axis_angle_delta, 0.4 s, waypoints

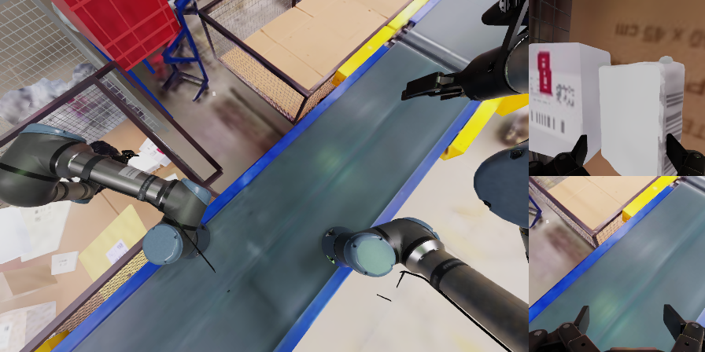R 375 -355 817, 46 2 -89, 3 -100 -1, 87. L 433 875 112, 36 -20 -91, -79 45 -41, 88. Camera 72 -7 1154, 27 3 -96, 4 -100 -2

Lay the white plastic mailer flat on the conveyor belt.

left position: 2.9 -1.9 2.0; rotation: 0.46 0.89 -0.04 6.3; gripper: 8.7
